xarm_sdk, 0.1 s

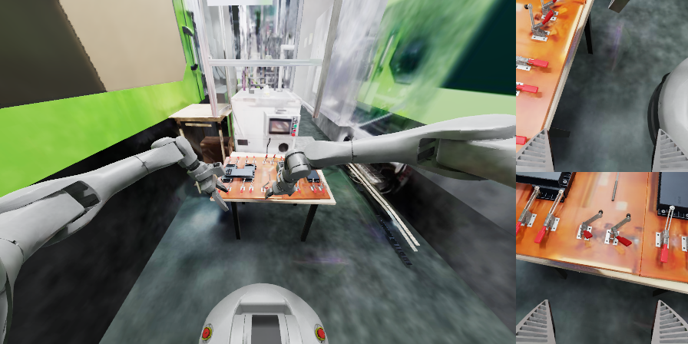R 597 -78 112, 45 7 -89, 16 -99 0, 119. L 571 189 112, 8 -42 -91, -98 -18 0, 119. Base. Camera 49 25 659, 81 0 -58, 0 -100 0
right.set_servo_cartesian([597.4, -78.0, 112.1, 179.8, -27.1, 9.3])
right.set_gripper_position(842)
left.set_servo_cartesian([571.0, 188.6, 111.6, -179.8, -25.1, -79.4])
left.set_gripper_position(845)
base.move(0.0, 0.0, 0.0)

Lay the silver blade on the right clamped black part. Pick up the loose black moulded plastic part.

right.set_servo_cartesian([597.1, -77.9, 112.0, 179.8, -27.1, 9.3])
right.set_gripper_position(836)
left.set_servo_cartesian([570.9, 188.6, 111.5, -179.9, -25.1, -79.4])
base.move(8.8, 4.5, -0.3)
